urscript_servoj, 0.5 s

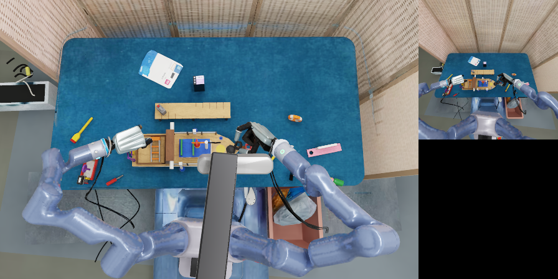R joints 65 -23 19 -122 47 2 -52, 342 -84 332, -43 83 -35, 89 34 -29, 28, tips -34 82 131, -32 133 132, -28 83 92, -42 84 79, -72 98 93. L joints -42 -58 2 -67 135 79 -14, 348 295 210, 5 -6 -100, 28 -96 7, 48, tips 19 73 127, 15 142 128, 15 85 84, 29 85 71, 58 99 87. Camera 167 9 1422, 17 1 -99, 6 -100 0
servoj([1.1366, -0.3977, 0.3370, -2.1306, 0.8265, 0.0382, -0.9099]) # right
rq_move(177) # right
set_thumb([-0.034, 0.082, 0.131]) # right
set_index([-0.032, 0.133, 0.132]) # right
set_middle([-0.028, 0.083, 0.092]) # right
set_ring([-0.042, 0.084, 0.079]) # right
set_little([-0.072, 0.098, 0.093]) # right
servoj([-0.7347, -1.0110, 0.0301, -1.1615, 2.3481, 1.3783, -0.2441]) # left
rq_move(123) # left
set_thumb([0.019, 0.073, 0.127]) # left
set_index([0.015, 0.142, 0.128]) # left
set_middle([0.015, 0.085, 0.084]) # left
set_ring([0.029, 0.085, 0.071]) # left
set_little([0.058, 0.099, 0.087]) # left

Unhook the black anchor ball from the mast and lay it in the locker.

servoj([0.4152, -0.7169, 0.7427, -2.0463, 0.8700, -0.3939, -1.0643]) # right
rq_move(255) # right
set_little([-0.072, 0.097, 0.093]) # right
servoj([-0.7335, -0.7694, -0.0502, -1.7298, 2.1092, 1.1918, -0.2355]) # left
rq_move(132) # left
